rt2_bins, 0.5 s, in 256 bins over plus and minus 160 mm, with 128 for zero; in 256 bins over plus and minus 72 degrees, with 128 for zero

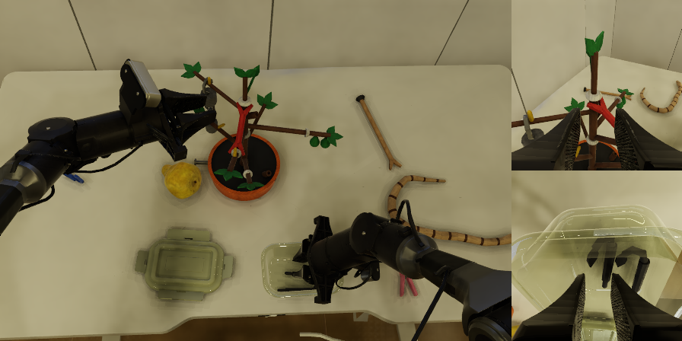R 276 -103 33, 10 40 -91, -100 3 -9, 22. L 449 69 265, 48 -85 -22, -87 -49 2, 29. Camera -2 0 855, 50 -2 -86, 1 -100 3

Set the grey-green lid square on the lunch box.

0 127 129 173 128 126 130 193 56 166 59 164 120 146 160
